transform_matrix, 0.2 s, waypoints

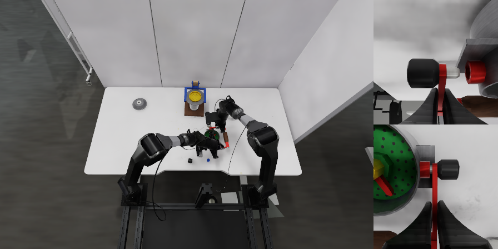R 364 -128 69, -1 7 -100, 99 10 0, 5. L 235 -141 67, 9 -71 -70, 99 11 1, 5. Camera -151 46 1043, 47 0 -88, 2 -100 1
right matrix: -0.100 0.995 -0.011 0.364 0.993 0.100 0.066 -0.128 0.067 -0.004 -0.998 0.069; gripper: 0.005
left matrix: -0.069 0.994 0.090 0.235 0.698 0.113 -0.707 -0.141 -0.713 0.014 -0.702 0.067; gripper: 0.005

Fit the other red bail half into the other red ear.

right matrix: -0.094 0.996 -0.010 0.366 0.994 0.094 0.062 -0.130 0.063 -0.004 -0.998 0.069; gripper: 0.000
left matrix: -0.072 0.995 0.064 0.230 0.696 0.097 -0.711 -0.142 -0.714 -0.007 -0.700 0.068; gripper: 0.000
